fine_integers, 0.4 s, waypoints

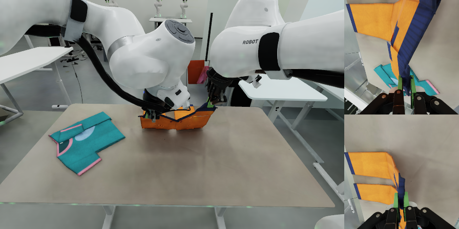R 433 -150 242, 22 8 -97, -96 -13 -23, 12. L 400 81 211, 37 27 -89, -90 -15 -42, 12. Camera -76 6 578, 79 -3 -61, -1 -100 3
43287,-14986,24247,-22065,19212,-1649,1208,39988,8135,21087,-20805,16828,-1657,1179

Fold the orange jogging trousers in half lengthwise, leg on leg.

39673,-15727,19252,-22600,19397,-947,19,36224,7476,16618,-21046,16987,-1418,12
